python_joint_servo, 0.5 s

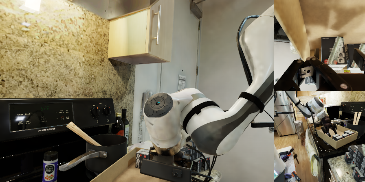R joints 9 0 1 -136 -54 118 132, 483 -75 56, 6 -71 -70, 100 8 0, 64. Camera 330 532 325, 46 -89 0, -89 -46 5
arm.servo_j([0.160, 0.008, 0.017, -2.378, -0.938, 2.058, 2.298])
arm.gripper.move(0.064)

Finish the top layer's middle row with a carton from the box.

arm.servo_j([0.153, 0.003, 0.014, -2.383, -0.944, 2.063, 2.294])
arm.gripper.move(0.063)
